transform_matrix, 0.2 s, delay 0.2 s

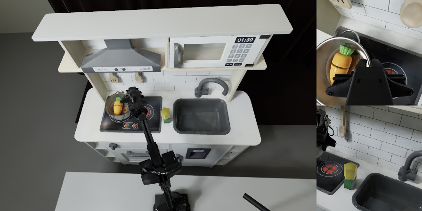R 408 157 131, 43 29 -86, 31 -94 -16, 9. Camera 0 0 775, 50 5 -86, -1 -100 -7
matrix: 0.848 0.314 0.427 0.408 0.203 -0.937 0.286 0.157 0.490 -0.156 -0.858 0.131; gripper: 0.009

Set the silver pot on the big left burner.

matrix: 0.846 0.339 0.411 0.412 0.219 -0.925 0.310 0.167 0.485 -0.173 -0.857 0.112; gripper: 0.000
